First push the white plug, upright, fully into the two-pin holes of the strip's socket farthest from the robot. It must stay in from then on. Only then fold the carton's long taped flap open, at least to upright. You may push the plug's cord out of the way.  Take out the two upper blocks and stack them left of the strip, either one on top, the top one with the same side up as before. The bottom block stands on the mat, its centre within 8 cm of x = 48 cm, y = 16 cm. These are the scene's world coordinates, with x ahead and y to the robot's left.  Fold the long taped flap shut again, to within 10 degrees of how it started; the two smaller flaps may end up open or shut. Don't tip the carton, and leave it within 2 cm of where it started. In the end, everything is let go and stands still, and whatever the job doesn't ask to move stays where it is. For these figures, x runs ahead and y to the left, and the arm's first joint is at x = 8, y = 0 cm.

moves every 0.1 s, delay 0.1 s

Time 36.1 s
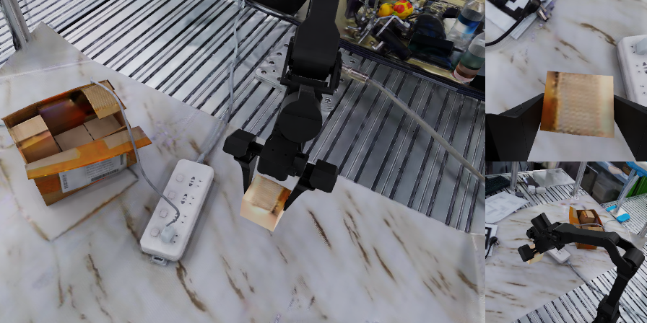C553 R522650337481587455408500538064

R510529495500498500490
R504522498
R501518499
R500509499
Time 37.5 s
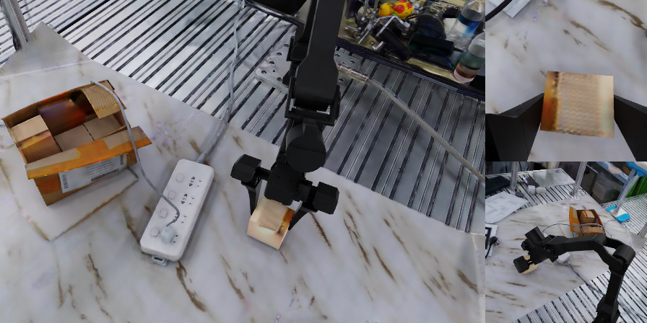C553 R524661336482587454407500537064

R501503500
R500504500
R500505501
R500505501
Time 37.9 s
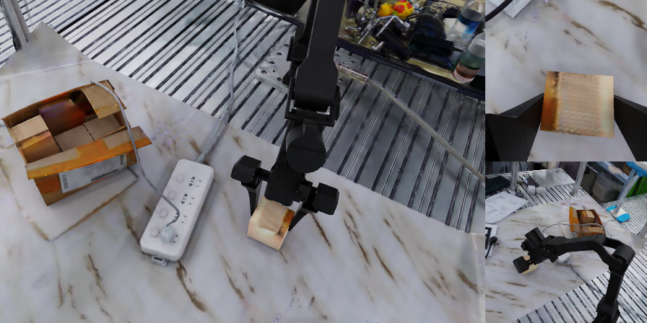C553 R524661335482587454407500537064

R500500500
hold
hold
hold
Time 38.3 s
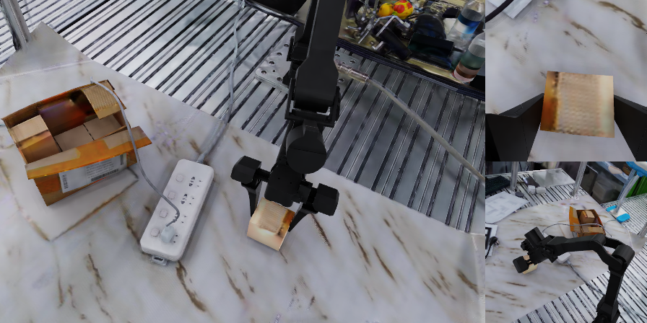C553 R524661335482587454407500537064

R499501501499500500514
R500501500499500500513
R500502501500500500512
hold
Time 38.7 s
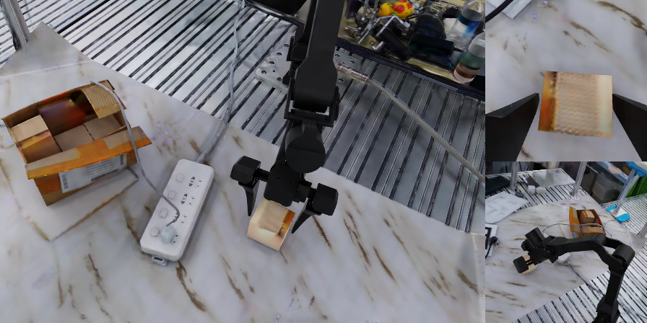C553 R524662335482587453407500537078

hold
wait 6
R500489501500500500509
R501478503500500500509
R497462504500501500505
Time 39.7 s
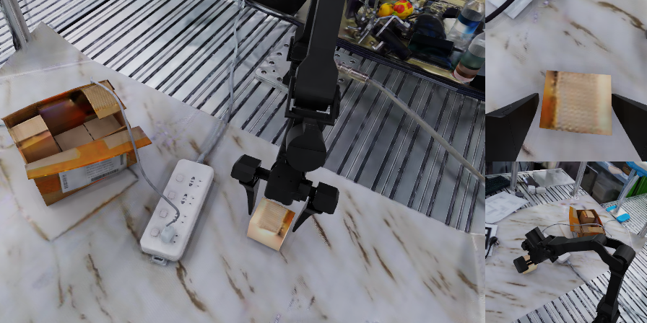C553 R524659336482587454407500537084

R493454506500502500500
R476453512500506500500
R463454516500509500500
R453457519500510500500
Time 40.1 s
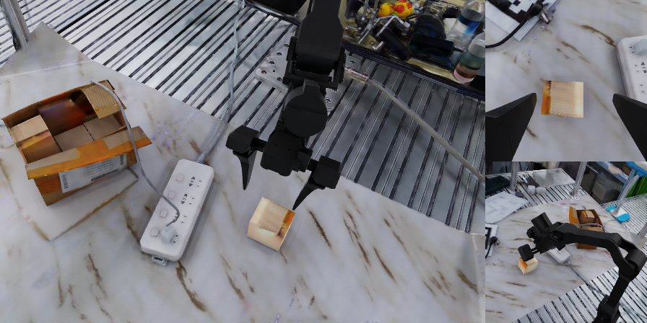C553 R518642339480587455409501542086

R451457519499510501500
R447464520499508501500
R443470521499506501500
R440480522498504501500
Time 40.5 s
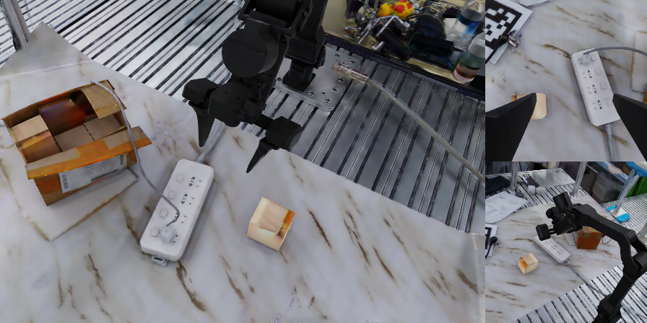C553 R497626347473586457415500553086

R439485523498503502500
R438491523498502502500
R437493523498500502500
R436496523497500502500
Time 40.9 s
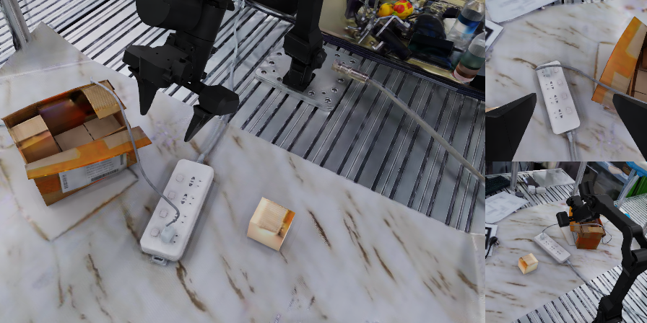C553 R469621357470584455417500556086

R436497522497501502500
R441501518498504502500
R446503514499504502500
R450506510499506501500
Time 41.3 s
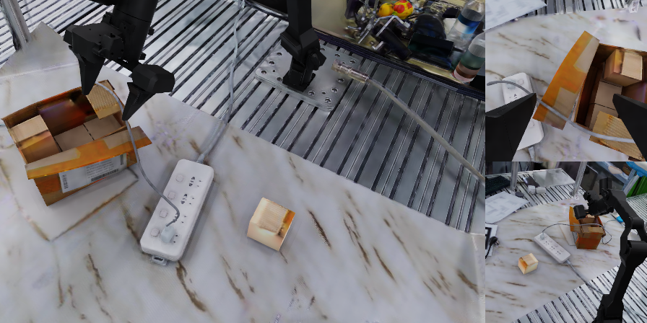C553 R445621365466582454419500559086

R451508509499507501500
R453511508500508501500
R455511507500508500500
R466508505500506500500
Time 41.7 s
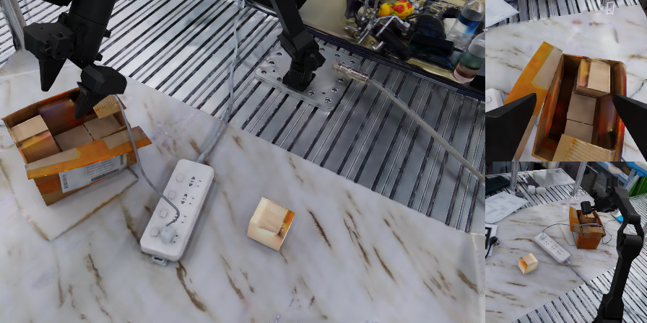C553 R426626368461581457425499567086

R477504504500504500500
R489503502
R497501500
hold
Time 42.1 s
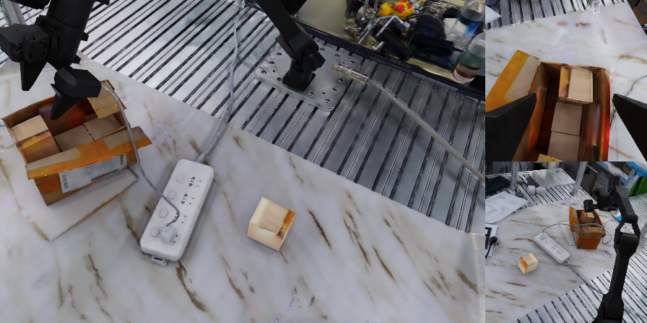C553 R420627369460582459428500569086

hold
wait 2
R496507499499501500460
R492515497500502500460
R490521495500502500460
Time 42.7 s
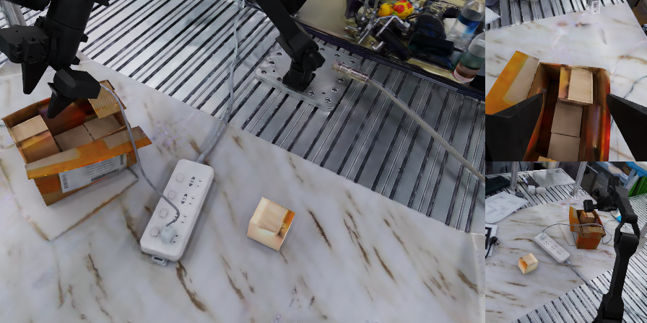C553 R420629369459581458428500570061

R488522496500502500472
R490518497500502500494
R493515497
R496507498
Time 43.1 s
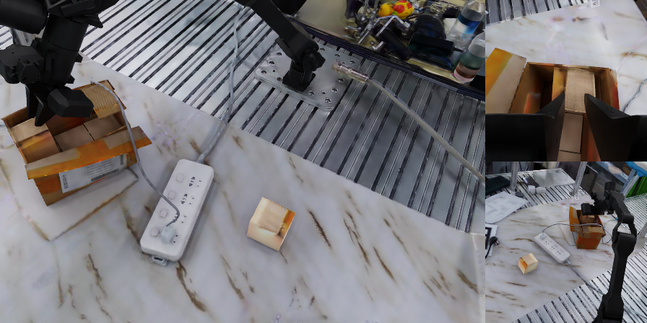C553 R416637367459582460430500572021

R499503499
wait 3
R499501500
R500503500
R500503500
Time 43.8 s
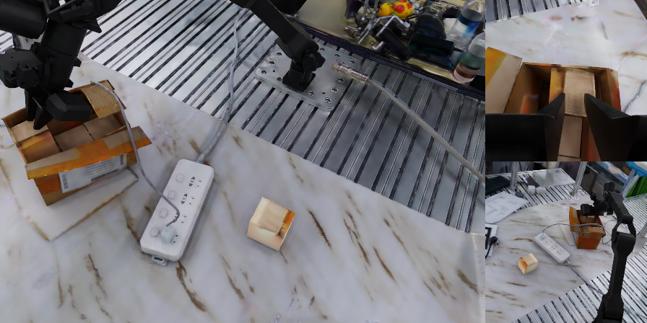C553 R415639367458582460430499572021

R500504500
R499504500
R500504500
R500504500
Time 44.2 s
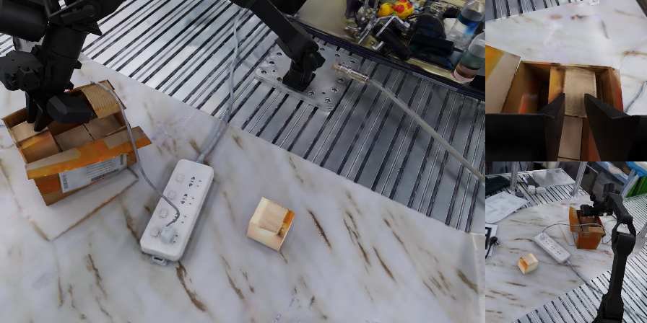C553 R415639367458581460430499572021

R501505500
R500500500
hold
hold
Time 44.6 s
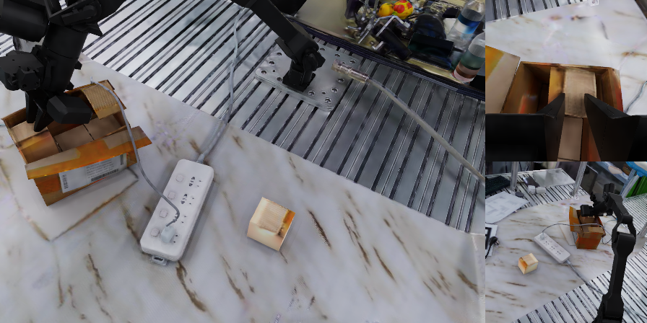C553 R415639367458581460430499572021

hold
R501504499
R502506498
R508506498500501500500
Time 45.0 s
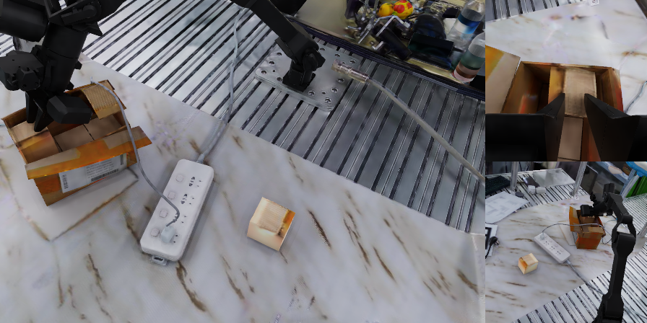C553 R415639367457581460431499572021

R513504499500502500500
R516505499500503499500
R515504499
R515505500501502499500
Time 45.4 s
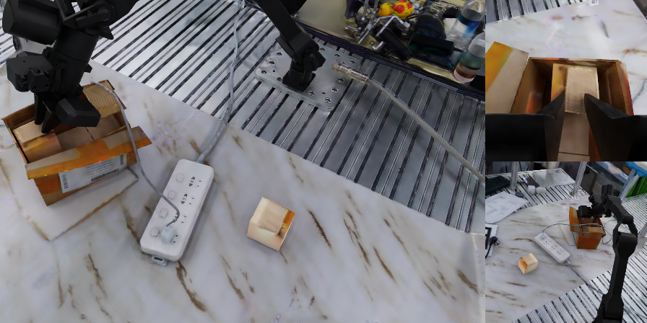C553 R420639366455580461433499574021

R515505499501502498500
R512502500
R509498500500501499500
R506493501
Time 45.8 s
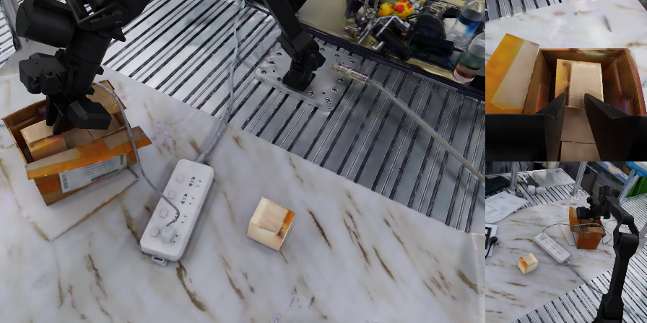C553 R424640366455581462435499576021

R503488501
R500489500
R500495500
hold
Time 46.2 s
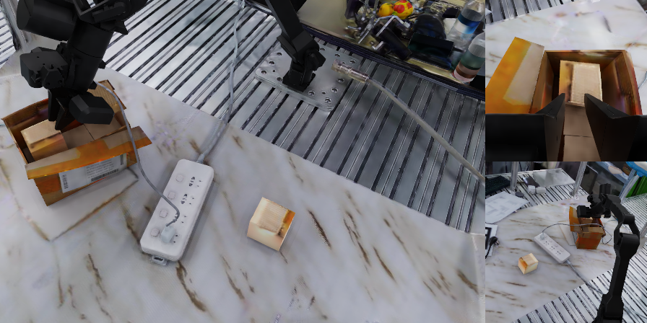C553 R425636366456581462435500576021

hold
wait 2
R496500498501500499540
R492500496502500498540
R491499496502500498536
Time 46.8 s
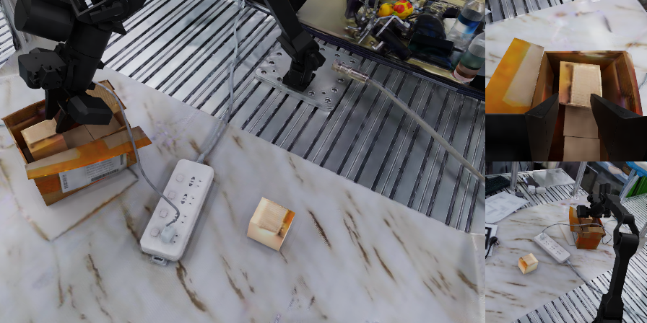C553 R424636365457582463435500576057

R491500497502500497514
R491501496503499497500
R491500496502499498500
R495501497
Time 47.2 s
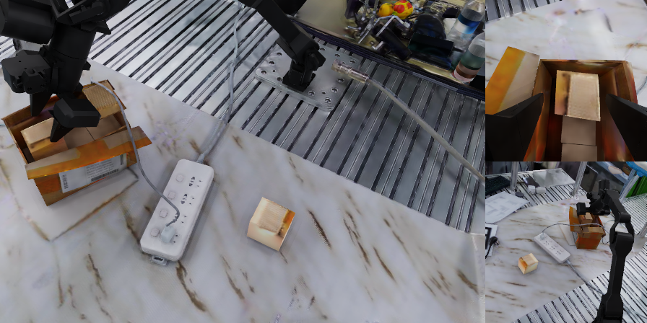C553 R420637363460585465434500575070

R498500499
R500500500
hold
hold
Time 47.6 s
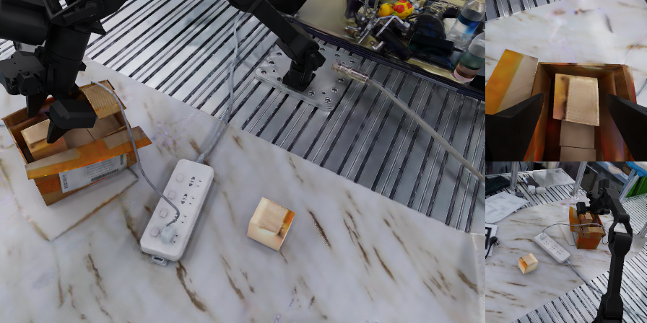C553 R420637363460585466434500575070

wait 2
R498506499
R496512498499500502500
R496516499
R498517498499500501500
R499512499
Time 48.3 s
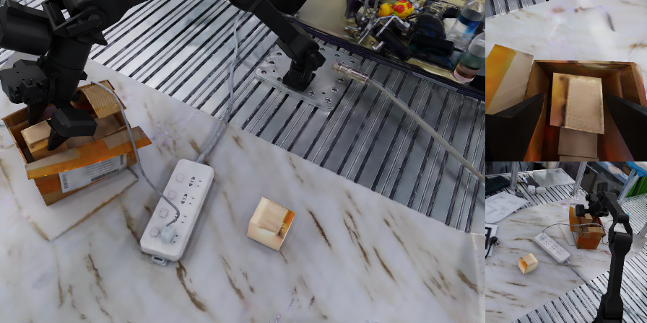C553 R419643363459584465434499575070

R499511500
R499507500
R500503500
hold
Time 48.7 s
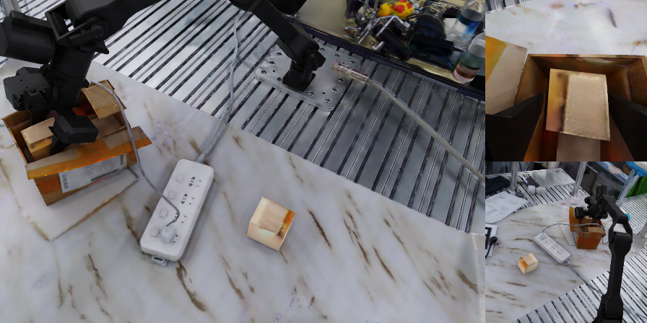C553 R418645363458584465434499575070

hold
hold
R500500500499500500470
R500499499499500500470
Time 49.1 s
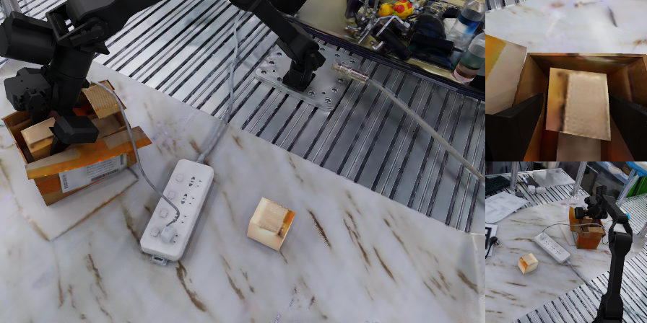C553 R419645363459584464434499575064

R500500499500500500483
R500500500500500500488
R500500500500500500488
R500500500500500500488
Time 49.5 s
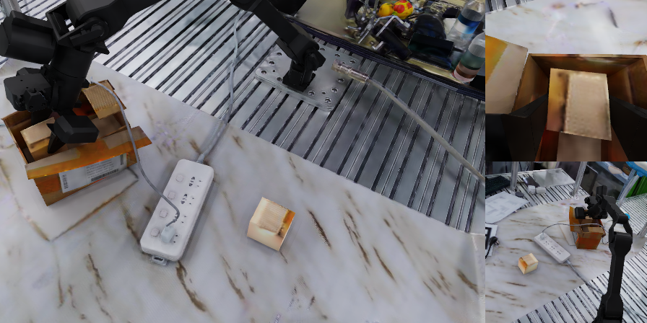C553 R419645363459584464434500575053

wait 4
R502490501
R504480502
R511468504
R515459506
R519455505
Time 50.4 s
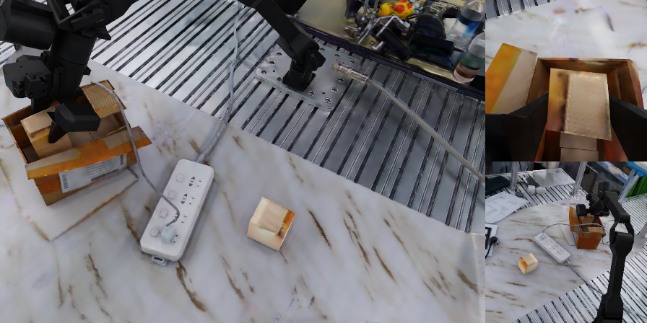C553 R422635364459584464434500575053

R519454503
R527465498500498501490
R534473493500497501490
R548487488500495500490
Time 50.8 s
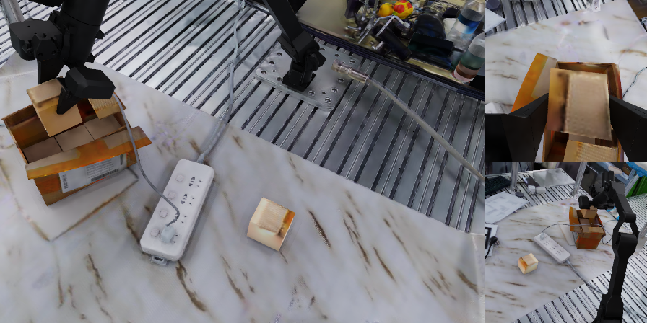C553 R430621364459583464433499574053

R558494483500493499490
R563498481500492499490
R562499481500492500490
R562499482500492500490
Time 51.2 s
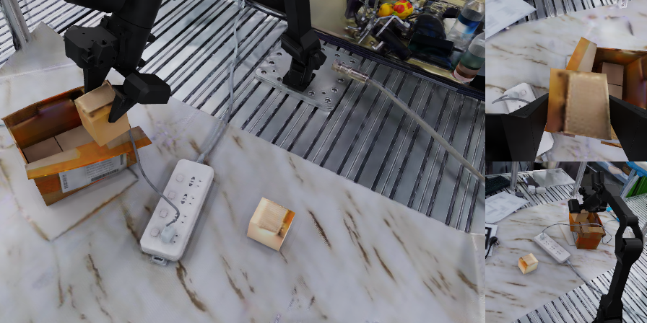C553 R453618357463584460426500567053

R563500481500492500490
R563500481500492500490
R563499481500492500490
R562503481500492499490
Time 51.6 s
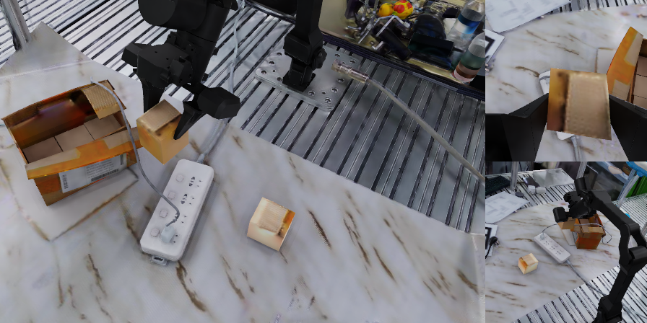C553 R482617349468584456418499557053

R562505481499492500490
R557512483499492500490
R552515484500492500490
R545523485500493500490
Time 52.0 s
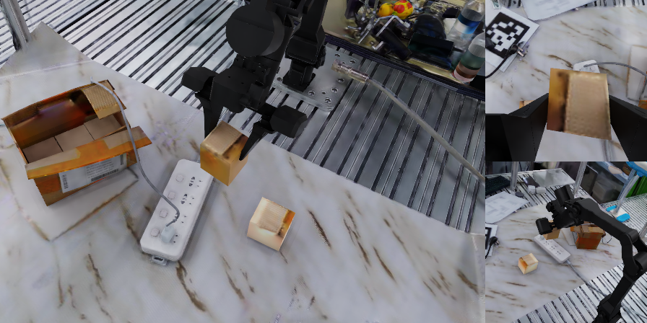C553 R502620343473584452413500549053

R541528486499493500490
R537532487499493500490
R534533488499493500490
R523531492500496500490
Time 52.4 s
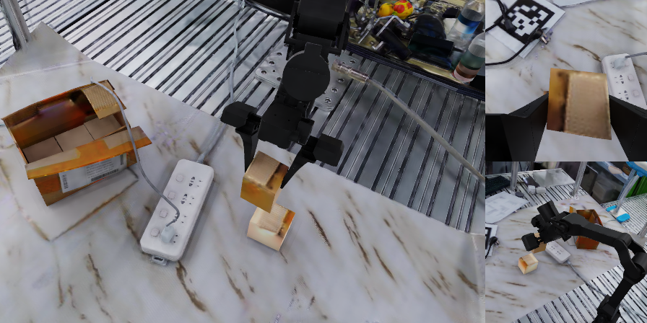C553 R520633337478583449408500539053

R516529495500497500490
R506523498
R501519499
R500510499
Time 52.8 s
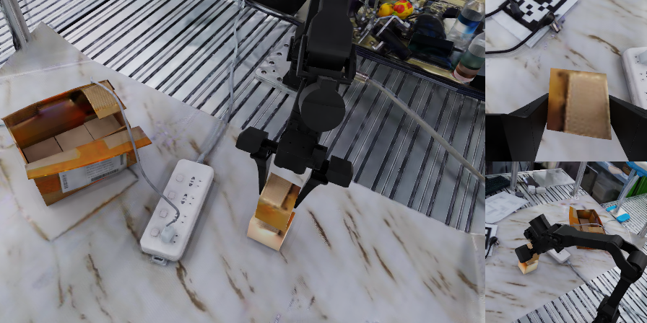C553 R524642336480583449407500537053

R500504500
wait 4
R501501500
R500503500
R500504500
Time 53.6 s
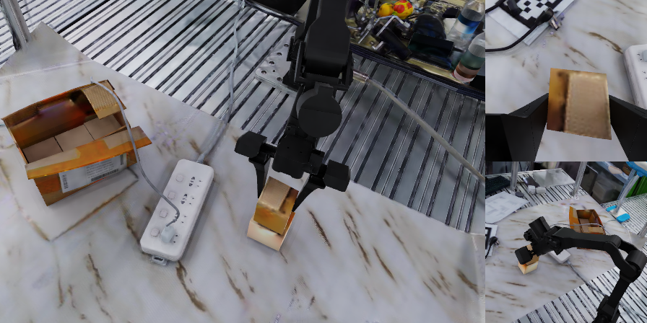C553 R524645336480583448407500537053

R500505500
R500505500
R500505500
R500504500
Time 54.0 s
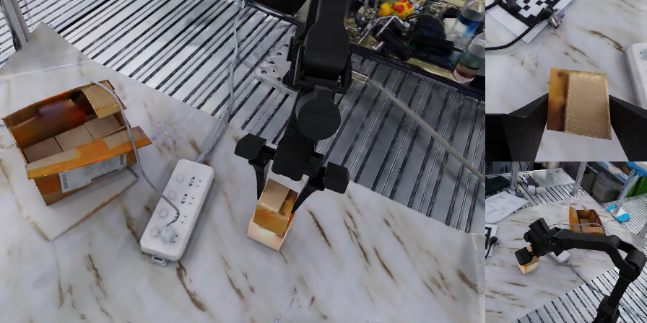C553 R524646336480583448407500537053

R500504500
R500500500
R500500500
hold
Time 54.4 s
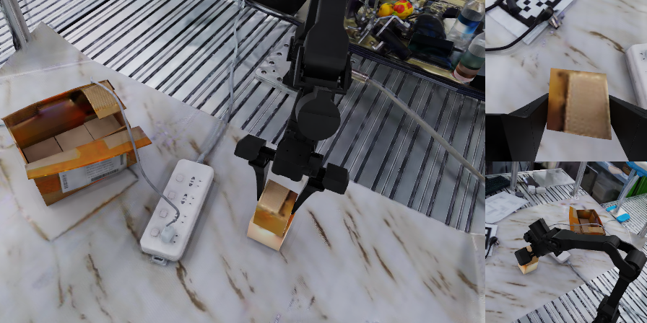C553 R524646335479583448407500537053

hold
hold
R500501500500500500517
R500500500499500500517
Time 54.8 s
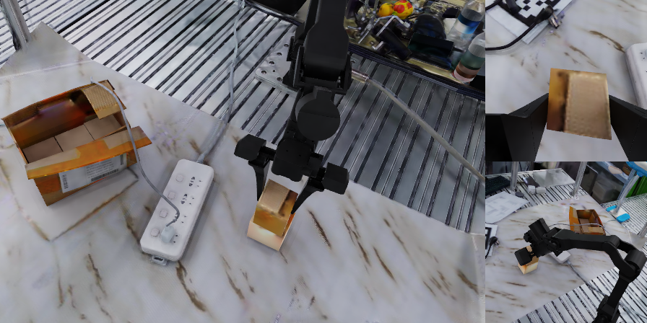C553 R524646335480583448407500537055

R500501500500500500513
hold
hold
hold
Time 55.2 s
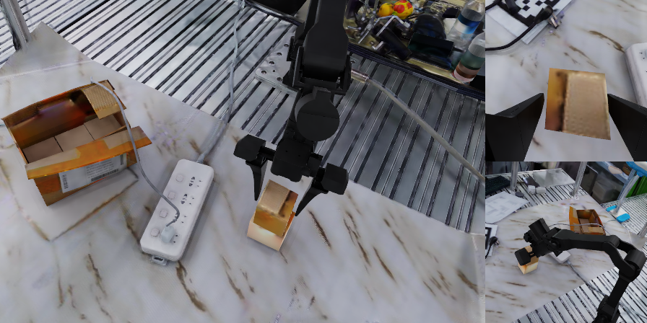C553 R524647335479583448407500537069

hold
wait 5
R501489501500500500517
R501480503500500500517
R498467505499501500508
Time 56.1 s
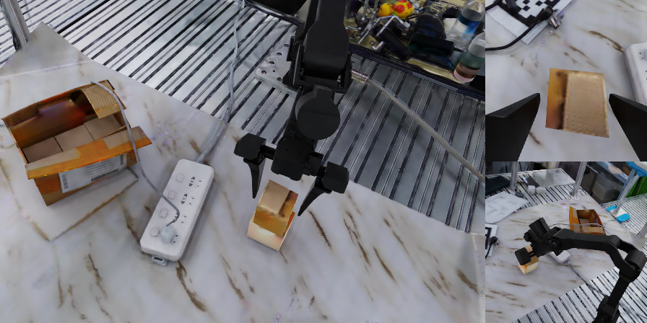C553 R524643336480583448407500537088

R495461507
R479467512500504500500
R464475516500506500500
R451481520501509500500
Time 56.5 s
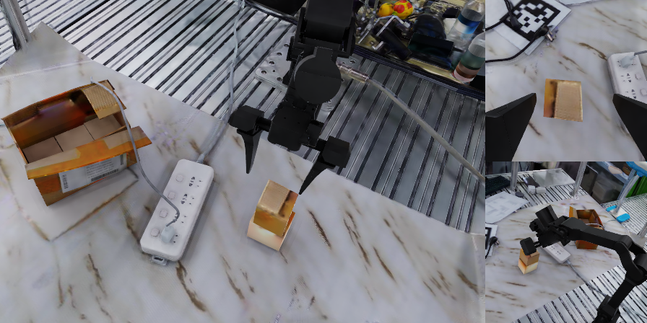C553 R518631339477583449409500541087

R444481521501510501500
R439482519502513502500
R439485516504516502500
R438489511506520503500
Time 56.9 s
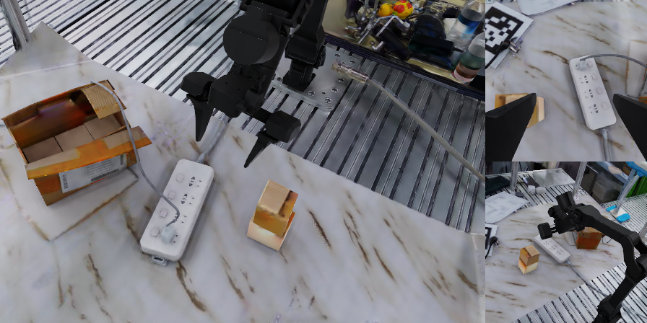C553 R496624347469583455416498554087

R435491508508523504500
R435494505510525505500
R435494504511527505500
R441497503510524505500
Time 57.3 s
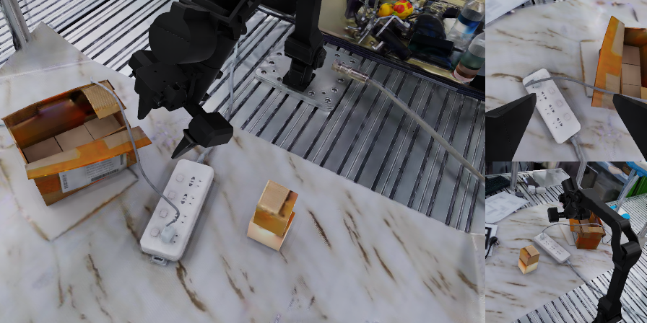C553 R470621350453585478438486577087

R445501504509520504500
R454508504506512503500
R460512506503508503500
R472513505502504503500
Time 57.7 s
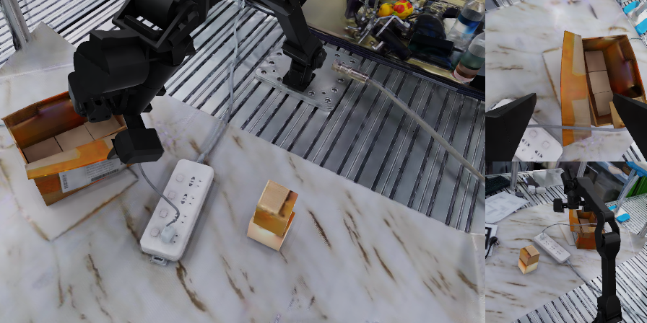C553 R449623351446584499458474587087

R481510503
R491504501
R497501500
hold
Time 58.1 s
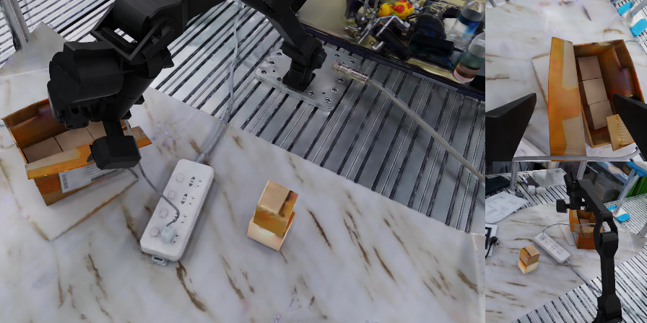C553 R442627353444583502461472587087

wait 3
R499509502
R497520503501501499500
R496526505
R495525506
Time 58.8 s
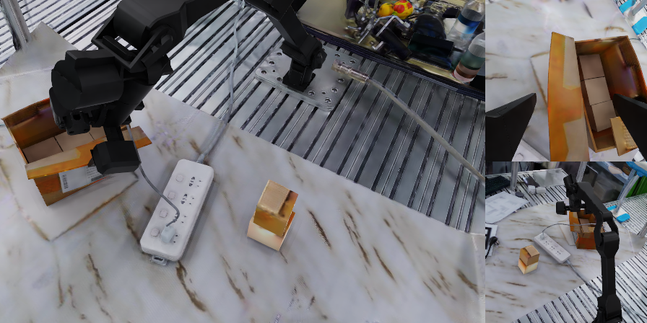C553 R442632353445583503461471588087

R492515511
R490506515
R491493515
R492487513
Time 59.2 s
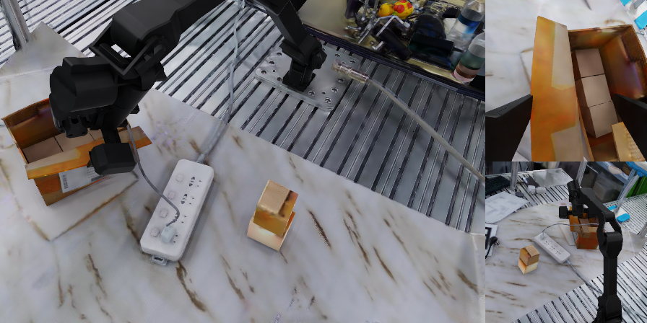C553 R438636358445584502461472588087

R492484513
R491484515
R490488517
R490491517
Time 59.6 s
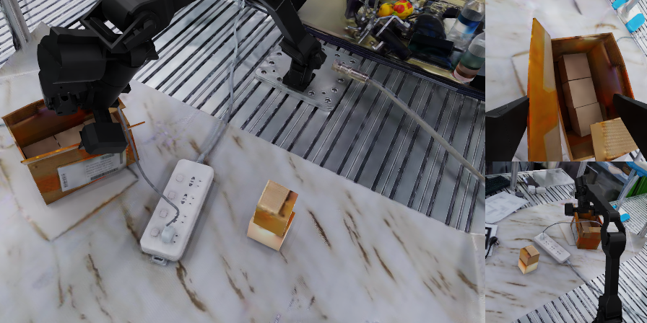C553 R435631363445584503461472588087

R489496518
R488500518
R489506517
R490510515
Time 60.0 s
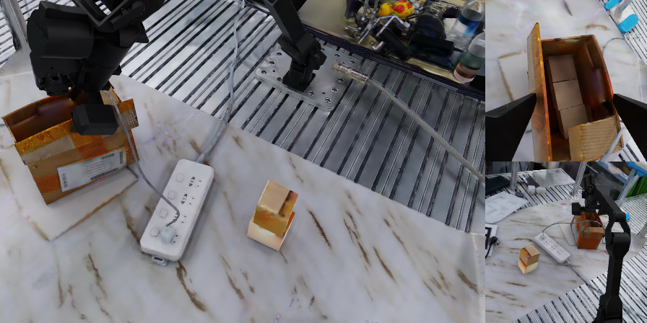C553 R430630371445584503461472588087

R493512511
R495511507
R498507503
R499503501
